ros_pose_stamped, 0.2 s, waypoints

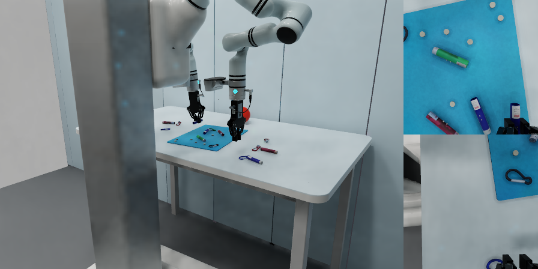R 160 -216 69, 0 -1 -100, 100 -4 0, 16. L 328 83 54, 5 -13 -99, 4 99 -12, 12. Camera -765 -737 390, 78 57 -28, 59 -81 -1
right_pose: {position: {x: 0.1603, y: -0.2159, z: 0.0689}, orientation: {x: 0.720, y: 0.693, z: -0.004, w: 0.002}}
right_gripper: {position: 0.0155}
left_pose: {position: {x: 0.3278, y: 0.0826, z: 0.0543}, orientation: {x: 0.016, y: 0.998, z: -0.062, w: 0.026}}
left_gripper: {position: 0.0118}

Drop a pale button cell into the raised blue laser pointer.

right_pose: {position: {x: 0.1733, y: -0.1423, z: 0.0682}, orientation: {x: 0.641, y: 0.768, z: 0.002, w: 0.001}}
right_gripper: {position: 0.0146}
left_pose: {position: {x: 0.3242, y: 0.0957, z: 0.0799}, orientation: {x: -0.046, y: 0.981, z: -0.184, w: 0.038}}
left_gripper: {position: 0.0000}
